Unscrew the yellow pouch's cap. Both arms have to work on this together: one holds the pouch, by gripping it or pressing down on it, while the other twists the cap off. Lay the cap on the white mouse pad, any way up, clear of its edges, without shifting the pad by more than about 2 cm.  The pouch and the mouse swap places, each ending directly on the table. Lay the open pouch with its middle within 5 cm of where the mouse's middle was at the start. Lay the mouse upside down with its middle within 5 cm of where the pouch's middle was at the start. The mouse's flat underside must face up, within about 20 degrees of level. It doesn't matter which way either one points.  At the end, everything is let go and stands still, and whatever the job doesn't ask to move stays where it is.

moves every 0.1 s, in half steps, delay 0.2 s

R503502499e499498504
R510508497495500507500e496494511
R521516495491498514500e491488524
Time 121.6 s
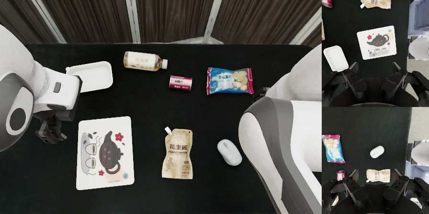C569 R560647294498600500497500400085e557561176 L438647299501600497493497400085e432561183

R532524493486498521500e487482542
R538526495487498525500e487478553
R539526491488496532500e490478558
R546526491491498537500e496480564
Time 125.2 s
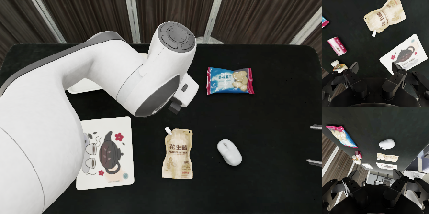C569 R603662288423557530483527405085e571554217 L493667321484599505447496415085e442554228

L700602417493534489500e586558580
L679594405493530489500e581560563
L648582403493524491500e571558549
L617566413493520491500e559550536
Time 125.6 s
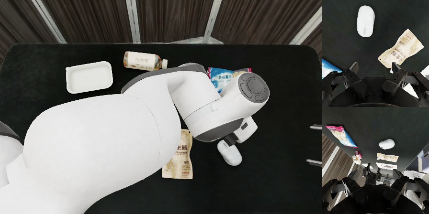C569 R603662288423557530483527405085e571554217 L543691305493600505422498437085e461565249

L581546434494514494500e542538524
L545526465496506494500e523522513
L516508491e509508505
L502500501
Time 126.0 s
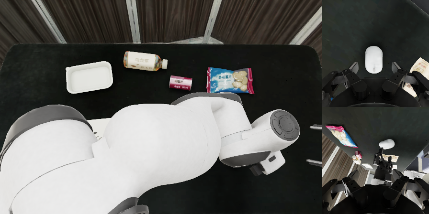C569 R603662288423557530483527405085e571554217 L565704288499600500414499448085e473574256

hold
hold
hold
hold
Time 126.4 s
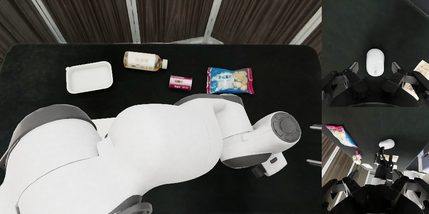C569 R603662288423557530483527405085e571554217 L566704288500600500414500448085e474576256

hold
L499520504
L498538506501498503500
L501538504
L505532504
L505522504
L501526504
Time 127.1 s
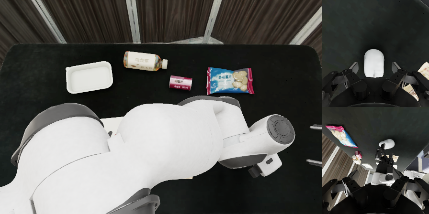C569 R603662288423557530483527405085e571554217 L565710288499600500415499448085e476578258

L503528503
L505520504
L505514504
L504516501
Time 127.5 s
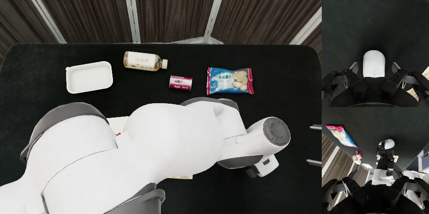C569 R603662288423557530483527405085e571554217 L565715288499600500415499448085e477580259

L502518501
L503518503
L503512503
L503506503
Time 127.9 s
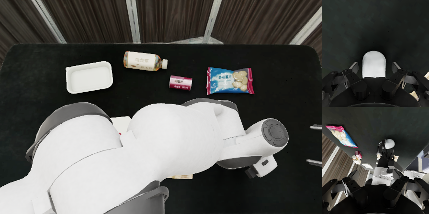C569 R603662288423557530483527405085e571554217 L565717288499600500415499448085e478582260

L504502501
L503502503
L503502503
hold
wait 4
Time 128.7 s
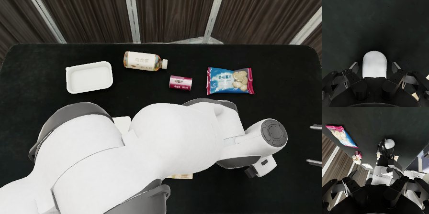C569 R603662288423557530483527405085e571554217 L565718288499600500415499448085e479582260

hold
hold
L500500500500500500460
L500500500500500500460
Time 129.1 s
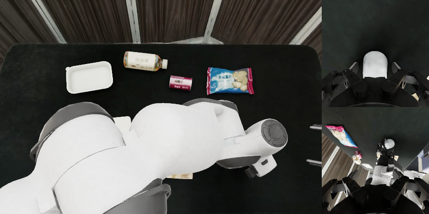C569 R603662288423557530483527405085e571554217 L566718288499600500415499448085e479583260

L500500500500500500460
L500500500500500500460
L500500500500500500460
L498502499500500500460
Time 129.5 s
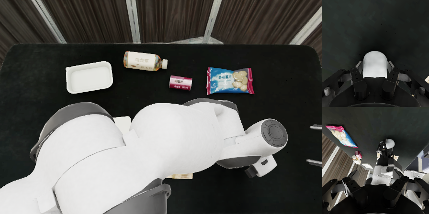C569 R603662288423557530483527405085e571554217 L566718288499600500415499448059e479583260

L498488499500500500460
L498476499500500500460
L495454502496500494490
L492440504491498488490
